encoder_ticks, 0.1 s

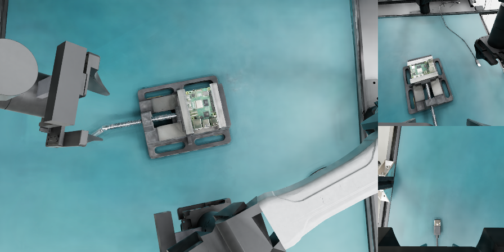R joints 22 128 114 -64 4 19, -220 -84 68, -3 21 -98, 98 18 1, 36. L joints -1 72 72 -41 0 0, -38 129 231, -8 -75 -65, -99 10 0, 74. Camera -152 0 766, 18 -3 -98, 0 -100 3
2303,3503,3342,1318,2096,2261,36,2039,2872,2873,1582,2046,2043,74

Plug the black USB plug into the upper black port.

2304,3543,3360,1289,2083,2264,37,2039,2872,2873,1582,2046,2043,74
